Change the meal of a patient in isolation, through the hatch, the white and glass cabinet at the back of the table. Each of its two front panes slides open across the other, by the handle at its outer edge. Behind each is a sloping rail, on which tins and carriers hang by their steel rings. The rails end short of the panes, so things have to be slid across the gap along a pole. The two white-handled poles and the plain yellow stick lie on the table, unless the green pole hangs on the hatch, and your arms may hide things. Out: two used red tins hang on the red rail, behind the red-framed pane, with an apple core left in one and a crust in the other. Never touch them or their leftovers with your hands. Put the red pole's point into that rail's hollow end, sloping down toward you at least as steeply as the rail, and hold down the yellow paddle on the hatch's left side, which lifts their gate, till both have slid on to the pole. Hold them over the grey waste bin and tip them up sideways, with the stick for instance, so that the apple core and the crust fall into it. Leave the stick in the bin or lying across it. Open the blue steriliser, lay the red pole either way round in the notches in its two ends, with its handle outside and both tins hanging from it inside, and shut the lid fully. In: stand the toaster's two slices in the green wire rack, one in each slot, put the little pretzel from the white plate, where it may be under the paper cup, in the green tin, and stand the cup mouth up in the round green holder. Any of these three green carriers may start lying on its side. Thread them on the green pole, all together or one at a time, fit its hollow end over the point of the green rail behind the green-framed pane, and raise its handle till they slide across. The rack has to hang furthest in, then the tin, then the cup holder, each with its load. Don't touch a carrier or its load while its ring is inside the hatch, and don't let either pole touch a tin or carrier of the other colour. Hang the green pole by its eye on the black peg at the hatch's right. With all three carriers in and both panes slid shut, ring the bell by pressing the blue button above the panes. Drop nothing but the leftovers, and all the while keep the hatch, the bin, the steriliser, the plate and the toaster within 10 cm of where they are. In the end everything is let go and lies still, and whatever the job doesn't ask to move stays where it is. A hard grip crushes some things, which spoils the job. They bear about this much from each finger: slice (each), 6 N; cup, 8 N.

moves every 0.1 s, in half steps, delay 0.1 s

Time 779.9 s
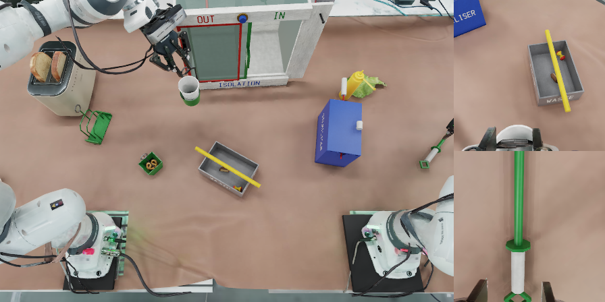C571 R707735340481596478571498430049e679597269 L469676376544582464436500423032e380598298

R494502504
R494500506
R494500506 L500498496
R494500506 L500498496
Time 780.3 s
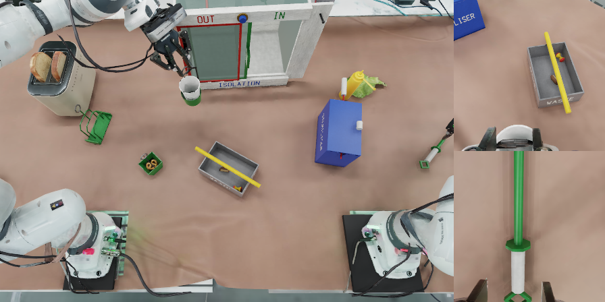C571 R706736339481596479571499429049e679597269 L469676377545581462436500423032e379599300

R496500506 L498498496
R496498504 L496500498
R498498504 L494500500
L494500500
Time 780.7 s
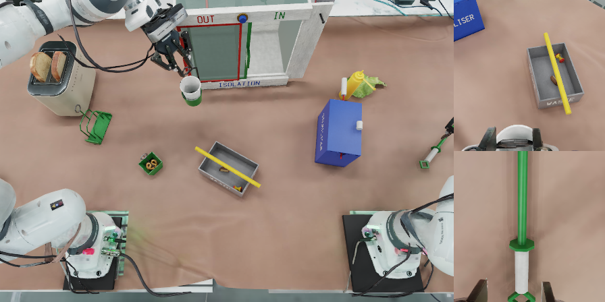C571 R706736340479596480570500429049e680597268 L469676376545581462435500424032e379599300

L494500500
L494500500
R504498500 L494500498
R504498500 L496500498
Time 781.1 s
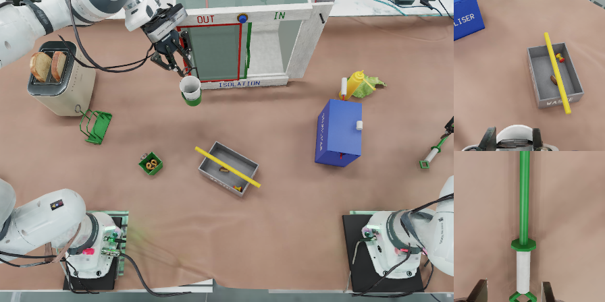C571 R705736340479596480570501429049e680597268 L469676377545581462436500423032e379599300

R504498500 L496500498
R504498498 L498502496
L498504496
L500504496
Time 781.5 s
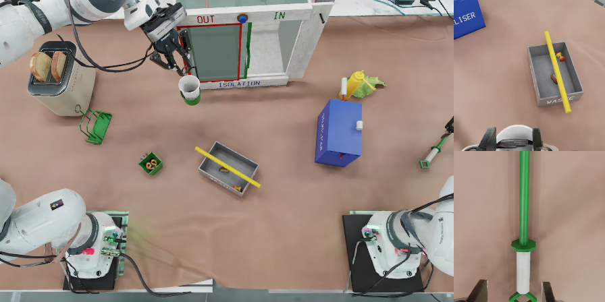C571 R705736340479596480570501429049e680597268 L469675377544582463436500423032e379599300

L500504496
hold
hold
hold
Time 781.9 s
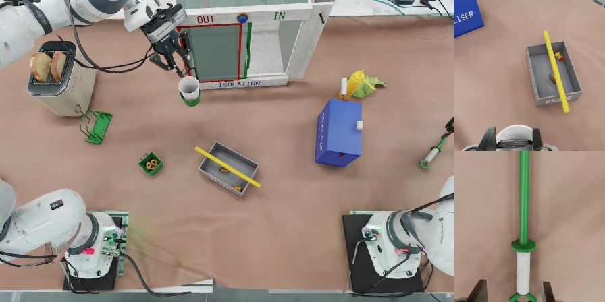C571 R706736341479596480570501429049e681597268 L469676376544582463436499423032e380599299

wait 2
R498528494
R498558492
R496566492
R488582498
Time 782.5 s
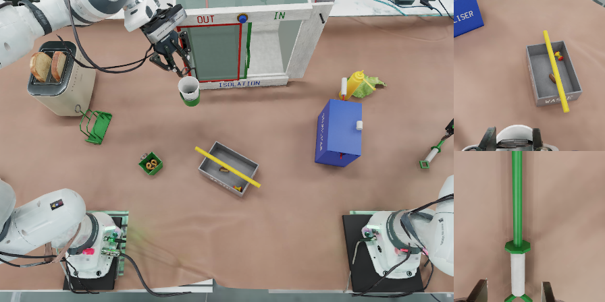C571 R707738339479596479570499428049e682598269 L468676376544582463436499423032e380599299

R482592500
R478588499
R476582499
R476564501
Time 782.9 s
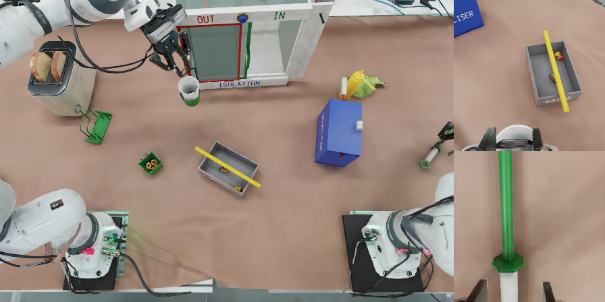C571 R707749337480595478570499428049e689602270 L469676376544582463436499423032e380599299

R480550503e530524513
R484536504e518516512
R488530504
R490522504
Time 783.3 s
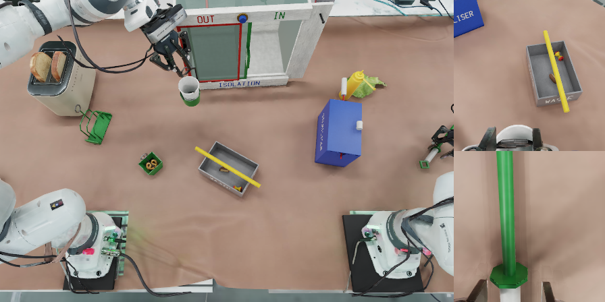C571 R705754337478595479569501428049e693606271 L469676376544582463436499423032e380599299

R490518504
R490516504
R490516502
R490516502
R490516502
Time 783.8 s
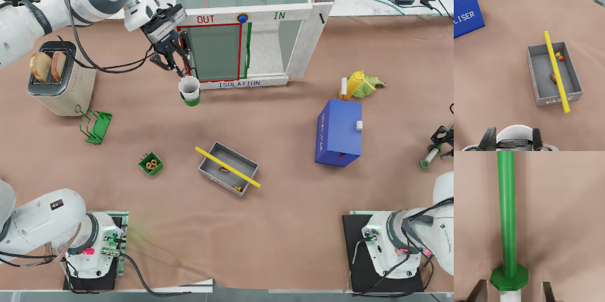C571 R705755337478595479570500428049e693606272 L469675376544582463436499423032e380599299

R490516502502496498460
R490512502502498500460
R494506502500500500460
R500502500500500500467
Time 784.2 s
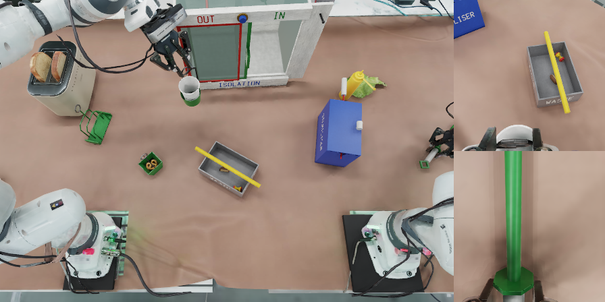C571 R704757337479596479571500429033e694606272 L469676376544582463436499423032e380599299

R502500500500500500481
R504500500500500500482
R504500500500500500482
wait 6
R502476502
R502454502
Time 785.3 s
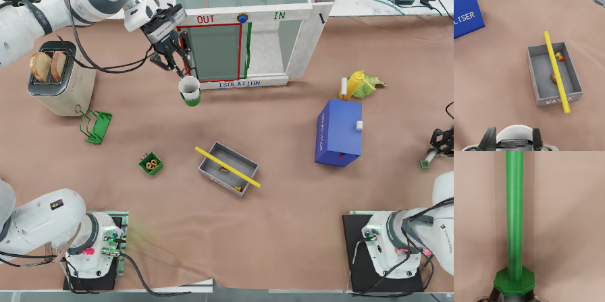C571 R704757337479596480570500429018e694606272 L469676376544582463436500423032e380599299

R510448516500484500490
R517444524498470502490
R525454533496458502490
R529466541496452502490
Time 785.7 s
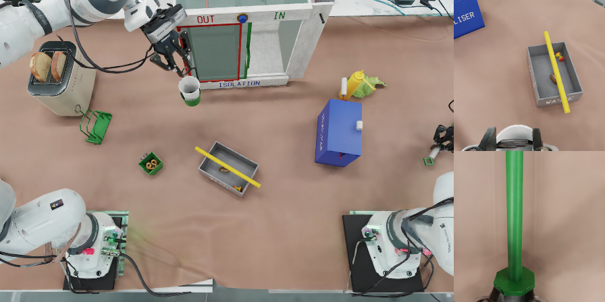C571 R706753340481596480575501434018e694606272 L469676376544582463436500423032e380599299

R529478549496448500490
R527488553496444502490e517522540
R527494555496444504490
R529496555496444506490
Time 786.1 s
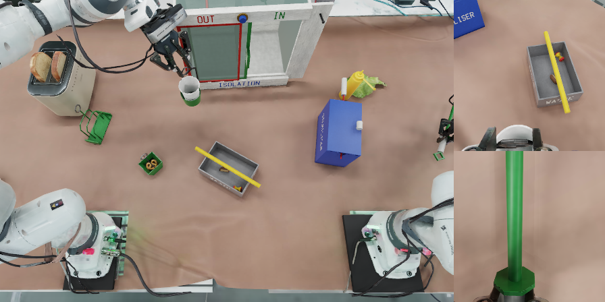C571 R711750347489596475589498455018e695608276 L469676376544582463436500423032e380599299

R530496557498446506490
R532496557498446506490
R532496555498446506490
R530494555496446506490
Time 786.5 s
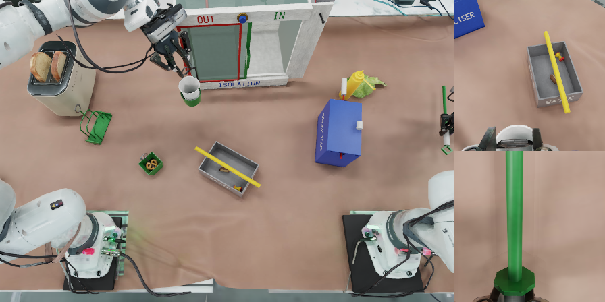C571 R716750354495596473597498477018e698611281 L469676376544582463436500423032e380599299

R530494557496444504490
R528492559496444504490
R528492559496444504490
R528490559496446504490
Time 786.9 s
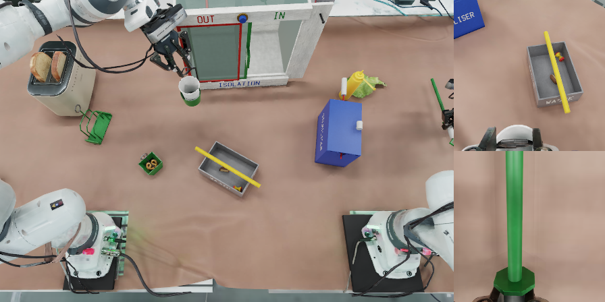C571 R722751364504596473600498506018e701617285 L469676376544582463436500423032e380599299

R530490557496446504490
R532490557496446504490
R530496555496446504490e505524536
R527502553494450504490e505526536
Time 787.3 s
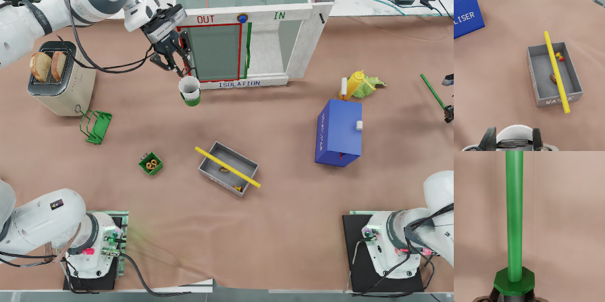C571 R727751372511596474595498532018e703621290 L469676376544582463436500423032e380599299

R517516538494464504490
R505526526496476504490
R500526514496486504490
R498520508498492504490
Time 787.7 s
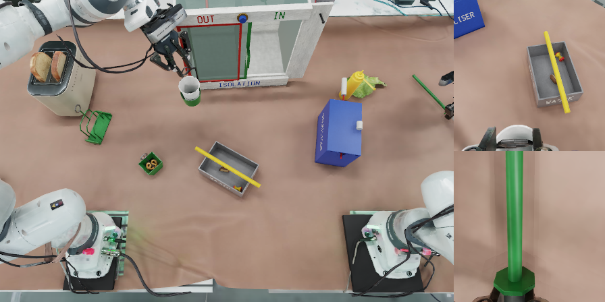C571 R730754377515596475588498547018e704624294 L469676376544582463436500423032e380599299

R498510508498494504490
R498502510500494504490
R496500508500494504490
R494500508500494504490
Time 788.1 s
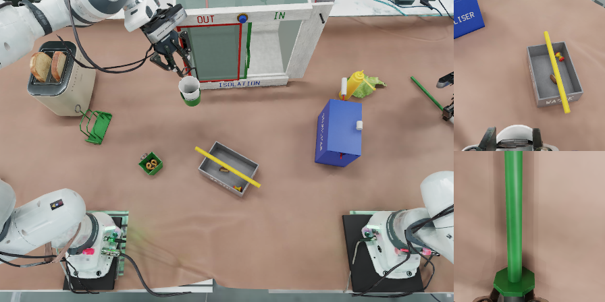C571 R731757377515595474588499547018e705626295 L469676376544582463436500423032e380599299

R494500508500494504526
R494500508500494504526
R494500508500494504526
R494500508500494504517
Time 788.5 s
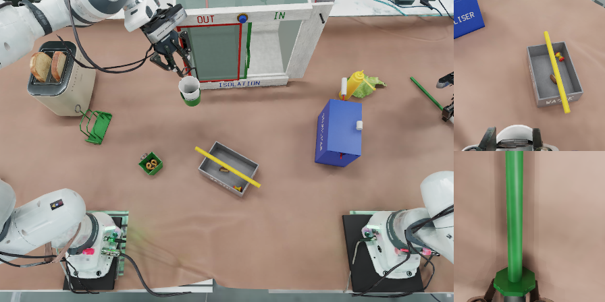C571 R731757377515595474588499548032e706627295 L469676376544582463436500423032e380599299

R496496510500494502505
R498492508
R498494504
R498494502
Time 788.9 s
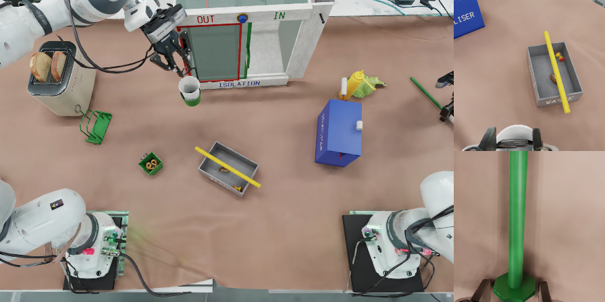C571 R730758378515596475587500550043e706627295 L469676376544582463436500423032e380599299

R498496498
R498496498
R498496498
R498496496
R498496496
R498496496
R498486498506502504500
R496474500512502508500
R498474496526502517500
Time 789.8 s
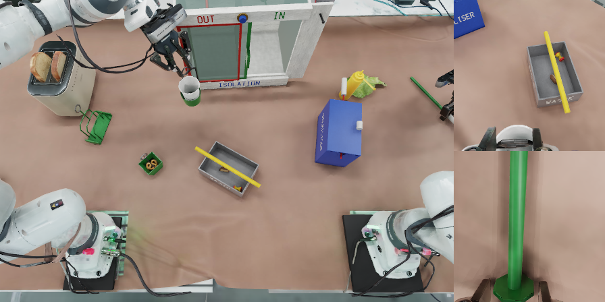C571 R730757379514596476586500550043e706627294 L469676376544582463436500423032e380599299

R496480490535502523500
R495488480541502527500
R491492472543502529500
R485492474543502529500e515486398
